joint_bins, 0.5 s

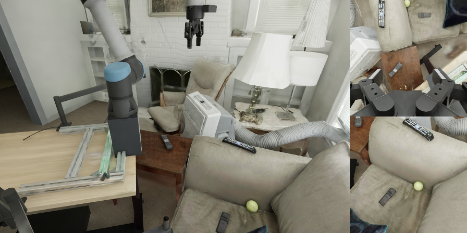R joints -204 -114 114 -92 -89 18, 356 -9 758, 2 0 -100, -67 -74 -2, 85. Camera 98 -855 866, 17 86 -48, 98 -19 0

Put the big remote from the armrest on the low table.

139 206 103 77 127 145 255
